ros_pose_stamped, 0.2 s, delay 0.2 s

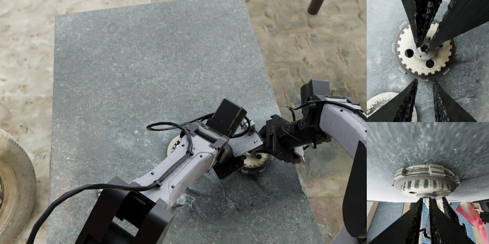R 339 -195 44, 17 62 -77, -96 26 0, 15. L 320 -130 31, 10 -38 -92, -96 -29 1, 30. Camera 58 34 808, 44 -8 -89, -17 -98 0
right_pose: {position: {x: 0.3390, y: -0.1952, z: 0.0443}, orientation: {x: -0.570, y: 0.748, z: 0.207, w: 0.269}}
right_gripper: {position: 0.0147}
left_pose: {position: {x: 0.3204, y: -0.1297, z: 0.0307}, orientation: {x: 0.789, y: -0.581, z: 0.159, w: 0.126}}
left_gripper: {position: 0.0301}

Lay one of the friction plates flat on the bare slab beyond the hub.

right_pose: {position: {x: 0.3365, y: -0.1965, z: 0.0405}, orientation: {x: -0.572, y: 0.750, z: 0.207, w: 0.258}}
right_gripper: {position: 0.0146}
left_pose: {position: {x: 0.3238, y: -0.1331, z: 0.0268}, orientation: {x: 0.785, y: -0.584, z: 0.164, w: 0.127}}
left_gripper: {position: 0.0292}
